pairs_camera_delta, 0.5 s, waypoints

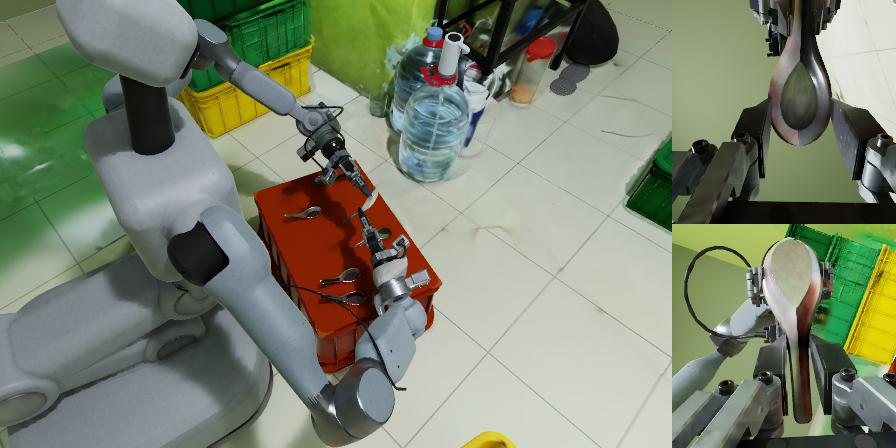R 65 -31 1137, -35 -86 37, 25 30 92, 16. L 89 -76 1144, 54 75 -38, 26 29 92, 36. Camera 1318, 0 -61 -79

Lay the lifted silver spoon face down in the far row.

R: position x=+2 y=-2 z=-1 rotation rx=+0.1 ry=+0.2 rz=+0.0 grip=-10 | L: position x=-4 y=-3 z=+2 rotation rx=-0.1 ry=-0.3 rz=+0.2 grip=+22
